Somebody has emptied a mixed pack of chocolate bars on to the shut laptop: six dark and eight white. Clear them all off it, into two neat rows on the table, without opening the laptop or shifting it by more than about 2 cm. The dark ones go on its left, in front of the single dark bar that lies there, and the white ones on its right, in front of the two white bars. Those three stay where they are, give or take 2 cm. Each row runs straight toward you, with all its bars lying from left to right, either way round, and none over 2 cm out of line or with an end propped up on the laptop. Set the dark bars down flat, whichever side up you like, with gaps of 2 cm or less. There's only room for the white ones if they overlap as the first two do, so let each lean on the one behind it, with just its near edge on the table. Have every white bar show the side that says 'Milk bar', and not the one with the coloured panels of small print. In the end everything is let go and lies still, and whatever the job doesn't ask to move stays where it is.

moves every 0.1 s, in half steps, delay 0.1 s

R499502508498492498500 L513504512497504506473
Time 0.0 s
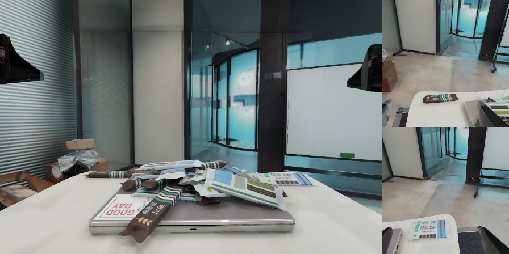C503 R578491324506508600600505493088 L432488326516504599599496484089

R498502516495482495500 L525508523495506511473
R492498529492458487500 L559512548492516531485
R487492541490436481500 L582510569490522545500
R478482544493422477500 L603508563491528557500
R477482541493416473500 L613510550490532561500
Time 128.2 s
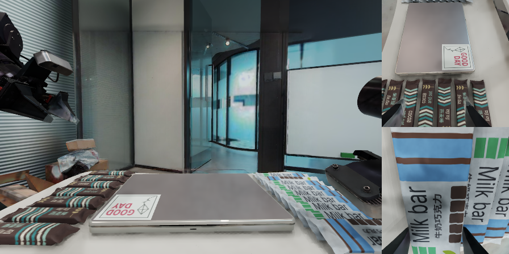C503 R574546310501596528502472596050 L438506341579561497498499400061

R498502504
hold
hold
hold
R498500502502500502514
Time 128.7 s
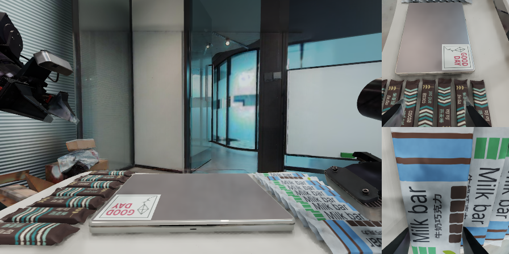C503 R574547311501596528502472596050 L438506341579561497498499400061

R498500502500500502507
R500500502500500500505
hold
hold
hold
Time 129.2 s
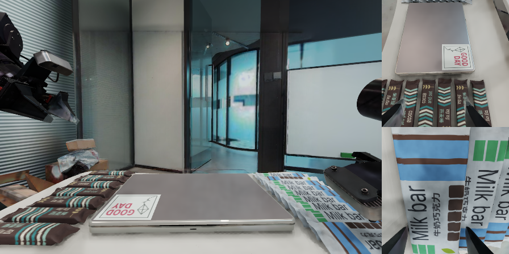C503 R574547311500596529502471596057 L438506341579561497498499400061

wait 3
R500486496
R501474492
R500440484
R501412478
R501400476
R502402470492500501500
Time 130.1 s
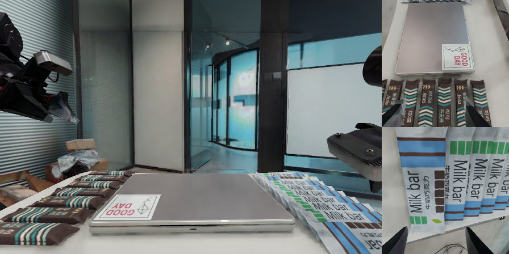C503 R574530310500595532502468595057 L438506341579561497498499400061

R501430476492500501500
R498456482492500501500
R498482488494500501500
R497494494
R499500496
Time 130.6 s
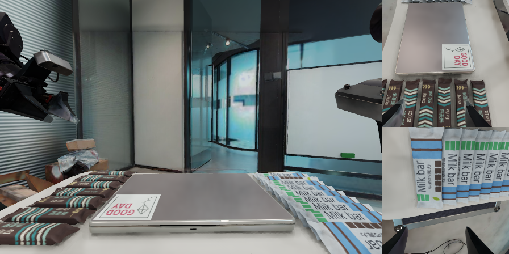C503 R574519308501596529502471596057 L438506341579561497498499400061

hold
hold
hold
hold
hold
hold
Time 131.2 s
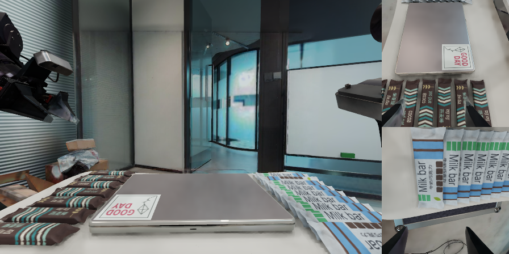C503 R574519307500596529502471596057 L438506341579561497498499400061

hold
hold
hold
hold
hold
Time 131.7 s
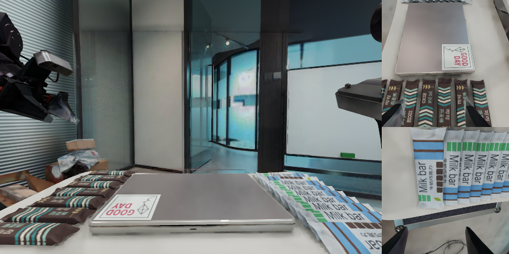C503 R574519307500596529502471596057 L438506341579561497498499400061

hold
hold
hold
hold
hold
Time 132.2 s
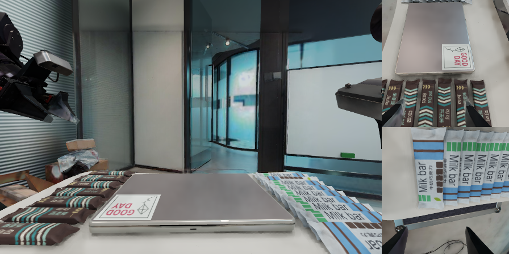C503 R574519307500596529502471596057 L438506341579561497498499400061

done
